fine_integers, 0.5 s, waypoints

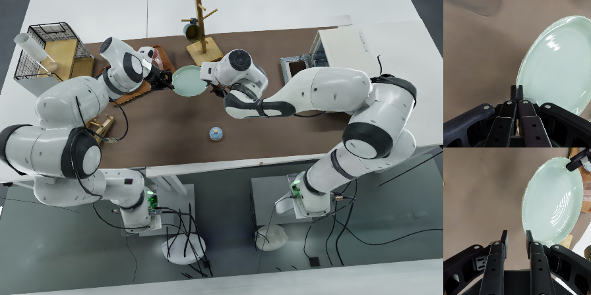R 406 23 187, 37 29 -88, 70 53 47, 27. L 455 203 147, 9 -48 -87, 29 -83 48, 3. Camera -229 14 1065, 37 -2 -93, -8 -100 -2
40573,2348,18692,12715,25592,6448,2733,45530,20343,14700,25992,4182,214,286

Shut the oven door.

40532,-6813,17968,17461,19633,4739,2204,42454,29639,22983,26962,5438,-483,36
